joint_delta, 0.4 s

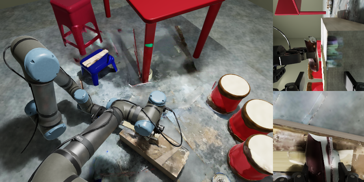R joints -55 -105 -102 -69 91 -1, 511 -109 129, -6 -4 -100, 58 -81 0, 53. L joints -73 -107 -149 -102 -20 -93, 414 28 99, 58 -81 0, 0 0 -100, 68. Camera 260 -400 1034, 29 51 -81, 87 -49 0

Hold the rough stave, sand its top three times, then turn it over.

R500496504500500500460 L493416461777478305441
